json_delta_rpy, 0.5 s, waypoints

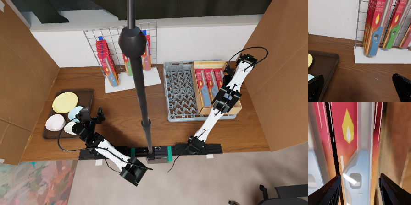R 364 -522 180, 8 -1 -100, -5 -100 0, 50. L 223 337 200, 99 6 -13, 7 -99 12, 91. Camera -186 -19 976, 49 -1 -87, -4 -100 -1

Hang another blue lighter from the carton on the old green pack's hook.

{"right": {"position": {"x": -1.7, "y": 3.1, "z": -4.4}, "rotation": {"roll": -1.5, "pitch": -1.9, "yaw": -0.1}, "grip": 0.56}, "left": {"position": {"x": 0.0, "y": -0.3, "z": -0.2}, "rotation": {"roll": 0.0, "pitch": 0.1, "yaw": -0.1}}}
